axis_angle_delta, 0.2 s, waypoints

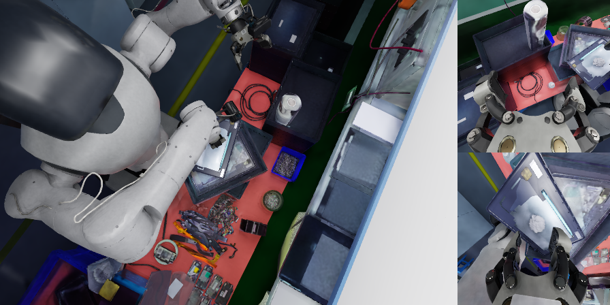R 243 156 260, -1 19 -98, 89 -45 -10, 59. L 258 448 359, 77 -30 -56, -37 -93 -2, 121. Camera 417 -51 1098, -11 21 -97, 88 47 0

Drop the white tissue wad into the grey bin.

right position: 0.0 0.0 -0.6; rotation: -0.33 -0.90 -0.29 0.2; gripper: 6.5
